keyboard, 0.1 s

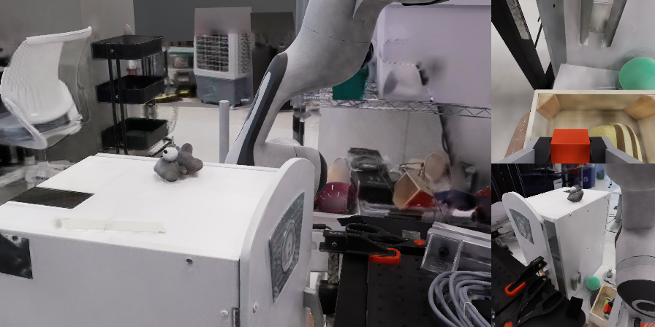R 60 538 821, -4 84 -55, -100 0 8, 27. Camera 242, 0 33 94, 100 0 0

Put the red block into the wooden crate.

> z14
